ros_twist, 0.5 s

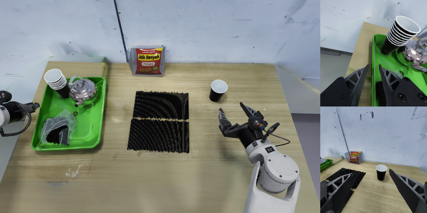R 467 -289 193, 93 27 -24, 27 -96 -2, 82. L 517 487 84, 66 -11 -75, 9 -97 22, 31. Camera 98 -47 832, 50 1 -87, 3 -100 0

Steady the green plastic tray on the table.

right_twist: {linear: {x: 0.000, y: 0.000, z: 0.000}, angular: {x: 0.00, y: 0.00, z: 0.00}}
right_gripper: {position: 0.082}
left_twist: {linear: {x: 0.076, y: -0.010, z: -0.089}, angular: {x: 0.01, y: 0.01, z: -0.02}}
left_gripper: {position: 0.030}
